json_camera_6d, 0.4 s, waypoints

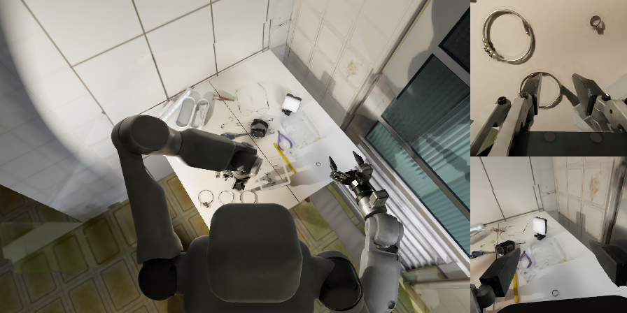R 380 -6 1130, -23 -76 61, 97 -21 11, 88. L 31 123 1274, 1 40 92, 47 -81 35, 40. Camera 1252, -1 -40 -92
{"right": {"position": [0.380, -0.006, 1.130], "rotation": [-0.045, -0.613, -0.788, 0.972, -0.208, 0.107], "gripper": 0.088}, "left": {"position": [0.031, 0.123, 1.274], "rotation": [-0.883, -0.427, 0.192, 0.469, -0.812, 0.348], "gripper": 0.040}}

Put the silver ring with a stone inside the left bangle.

{"right": {"position": [0.380, -0.006, 1.130], "rotation": [-0.045, -0.613, -0.788, 0.972, -0.208, 0.107], "gripper": 0.088}, "left": {"position": [0.000, 0.066, 1.295], "rotation": [-0.988, -0.140, 0.069, 0.156, -0.910, 0.385], "gripper": 0.026}}
